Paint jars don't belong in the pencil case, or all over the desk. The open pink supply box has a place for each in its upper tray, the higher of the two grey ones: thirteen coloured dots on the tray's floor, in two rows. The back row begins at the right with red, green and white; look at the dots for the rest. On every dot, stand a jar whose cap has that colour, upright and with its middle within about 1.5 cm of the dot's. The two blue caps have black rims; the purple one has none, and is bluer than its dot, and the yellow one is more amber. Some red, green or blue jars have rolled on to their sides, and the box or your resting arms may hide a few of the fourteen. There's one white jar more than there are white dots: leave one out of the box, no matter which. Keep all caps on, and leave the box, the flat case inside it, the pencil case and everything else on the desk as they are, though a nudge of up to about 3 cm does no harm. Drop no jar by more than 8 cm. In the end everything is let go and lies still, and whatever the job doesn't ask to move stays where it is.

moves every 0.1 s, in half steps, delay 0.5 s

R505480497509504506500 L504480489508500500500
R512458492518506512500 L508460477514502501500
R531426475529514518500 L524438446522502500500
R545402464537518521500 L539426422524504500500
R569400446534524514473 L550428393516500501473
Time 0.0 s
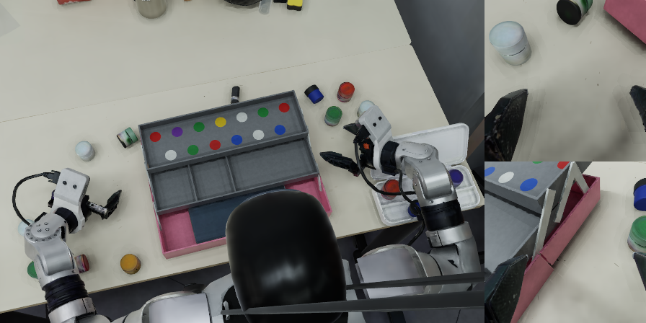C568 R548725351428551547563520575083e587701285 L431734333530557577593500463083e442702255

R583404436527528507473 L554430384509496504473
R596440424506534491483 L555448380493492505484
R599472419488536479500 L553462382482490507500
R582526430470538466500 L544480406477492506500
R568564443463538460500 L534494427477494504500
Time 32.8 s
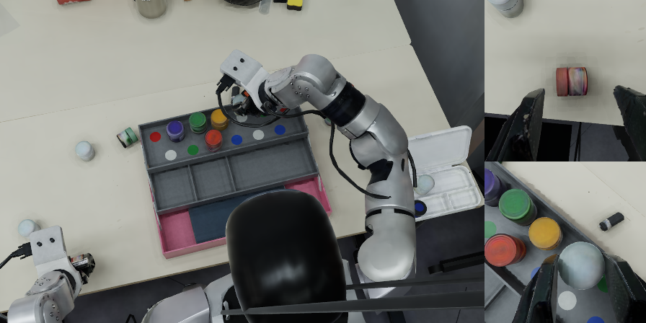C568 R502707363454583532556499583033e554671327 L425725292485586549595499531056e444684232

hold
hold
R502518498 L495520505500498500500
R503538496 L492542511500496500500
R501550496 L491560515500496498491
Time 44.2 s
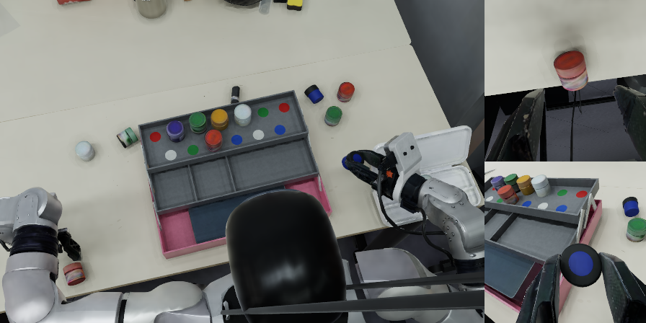C568 R548706335431540561572522566030e592693267 L422726292517598487598485516056e433671267

R398522524495480471490
R400526524495484462490
R403528527498486457490
R425530521500490459490
R446528518501494464490
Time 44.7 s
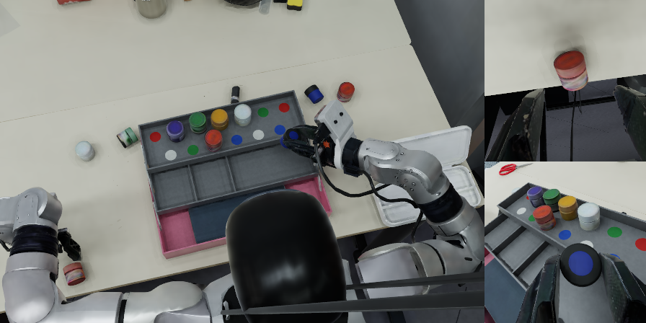C568 R522703344421542545555518581030e587693296 L422726292517598487598485516056e433671267

R473518513502498478490
R486502508502500488490
R497494506
R493486503
R490484500
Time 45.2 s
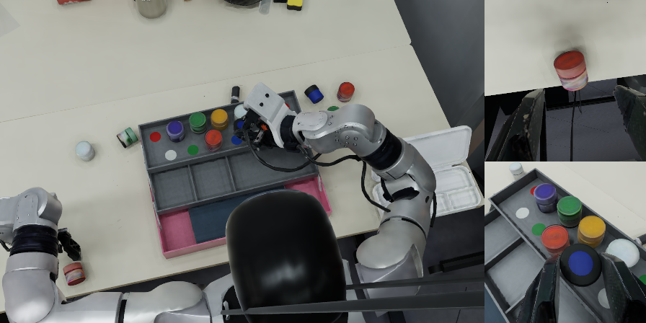C568 R501705350429561536548504588030e569688319 L422726292517598487598485516056e433671267

R490482500503496505490
R492488499
R496492499
R498492502
R498494502
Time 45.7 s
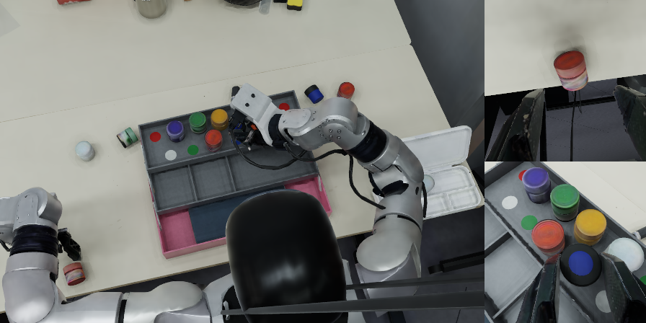C568 R500708351435567536549500587030e564687321 L422726292517598487598485516056e433671267

R500496502
hold
hold
hold
hold
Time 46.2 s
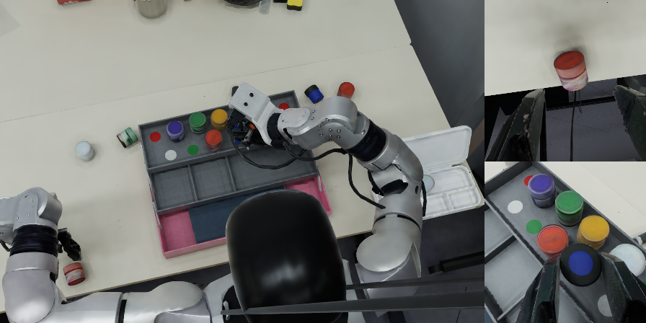C568 R499707351434566536547500588030e564686322 L422726292517598487598485516056e433671267

hold
R502518502 L496522497492492499500
R504536503 L495546495484482497500
R504548503 L496562491484482499491
R502548500 L495564485487486502491
R500534500 L496546489495494503494
R498526500 L498530500
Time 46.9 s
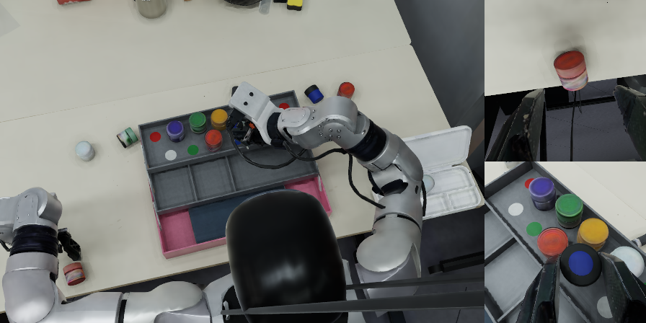C568 R498707351433565536547500588030e564687321 L422726292517598486597485516056e433672267

R498514498500500498514 L495510503
R498510498500500498509 L499504504e499492504
R499506496498500500506 Le499488504
R497506495 L504500499
R497504495 L501502494
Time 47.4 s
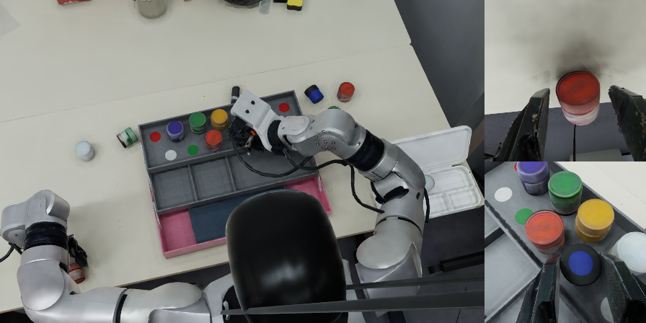C568 R499715351433565536548500588030e566690319 L423738290520596479596486525048e434679272

R499504496
R501504496
R500504498
hold
hold
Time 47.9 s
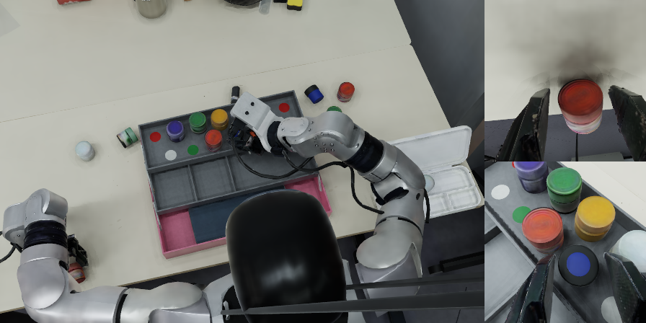C568 R499716352433565537548500588039e566691319 L422739290519596480596486525048e434679272

hold
R500488500 L500500500500500500475
R500474500502498500500 L500500500500500500475
R500452500502498502500 L500500500500500500485
R500436502501496504500 L498500500500500500489
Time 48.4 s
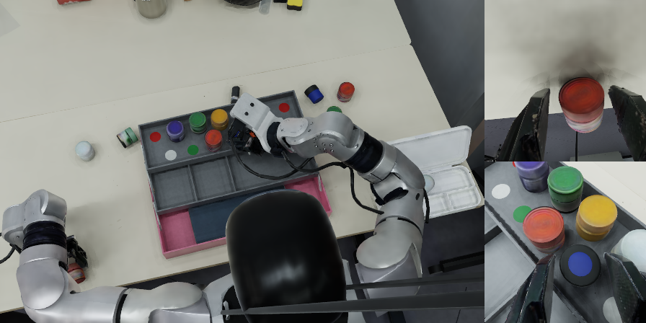C568 R499716351434565537548500588039e566691319 L422739290519596480596486526048e434679272

R529436509499500504517 L500478502507500497490
R558444517498506502517 L502456502511502496490
R598470531494518499511 L516420523529504489490
R616488534491524496500 L534402545543510479490
R629510538489530492500e572468463 L553394577556514474490
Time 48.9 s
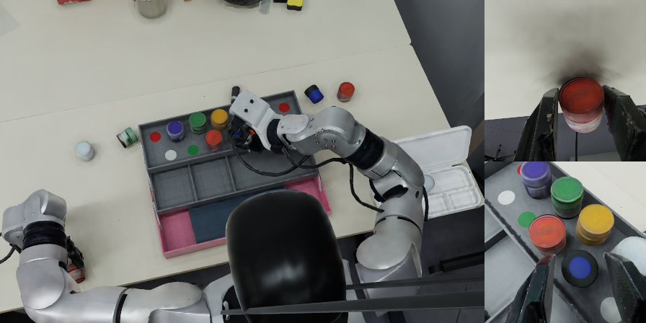C568 R499711351433565536547499588039e566689320 L422739290519596480596486526034e434678271

R627520540488532490500e562468461 L569402600563520469490
R626536542486538487500 L583418621565528465490
R623548539485540485500 L584426628564532463490e501498525
R624556542487542481500 L585442632566540463490e502510535
R619560541489542482500 L584458626565544465490
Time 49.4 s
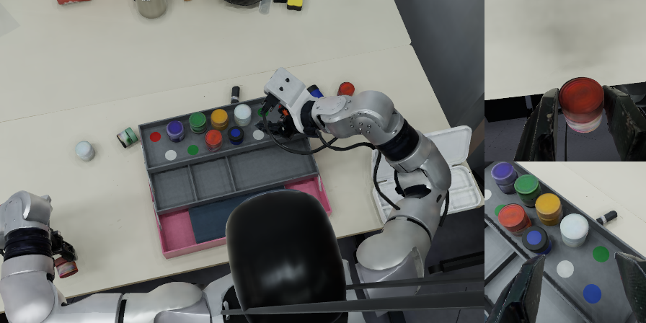C568 R516705357439568541556501583055e574683317 L423725294524597496595477522034e433671267

R592558531491534484500 L580478615570548472490
R571550525494526489500 L576472616581550481490
R540528516497514493500 L569472611590542488490
R521512508499506496500 L567472608594536495490
R509500504 L559474599594524499490
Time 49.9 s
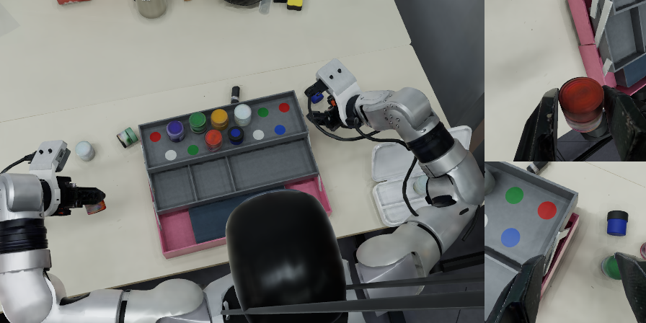C568 R542714363459578547577502564055e584679311 L439709320550581531587453484034e434669269

R506498503 L556472594591516501490
R506498503 L539476572573504501490
R506496503 L530480557557498500490
R506496503 L515480531535498500490
R506496503 L509482516520500500490
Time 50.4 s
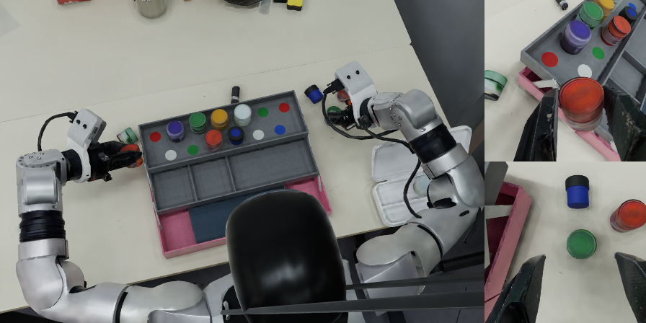C568 R552722366470583548585500553055e584680310 L454709342570552550570468436034e435680275

R504498503 L503484505510500500490
L507488503507502497490
L509486504
L509486504
L506488501
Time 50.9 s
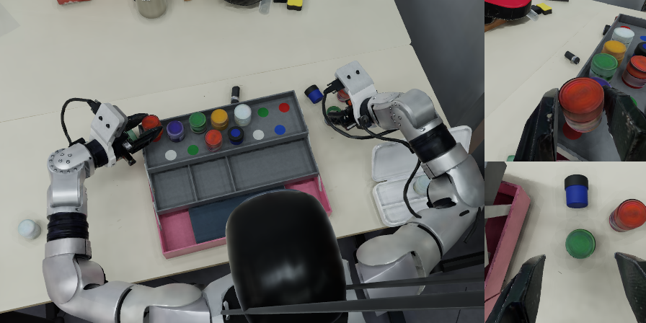C568 R552722367471583548585499553055e584680310 L461708354571529564568497427034e438690277

L504492501
L504496501
hold
hold
hold
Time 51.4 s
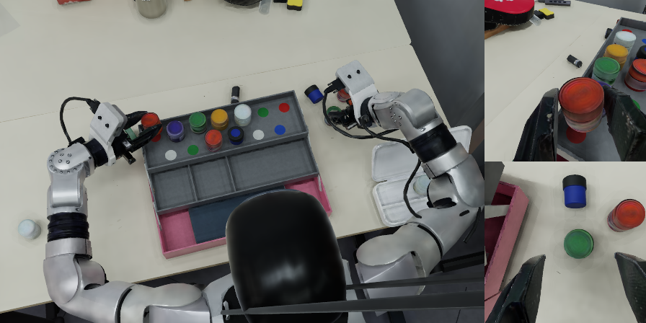C568 R552722367471583548585499553055e584680310 L461707355571527565568498427034e438691277

hold
R498520510 L498518500
R494542519 L496536499
R490562522500500500492 L494550499
R488570518500500500492 L494556497
R492554513500500500494 L496544497
R495542507 L498532498
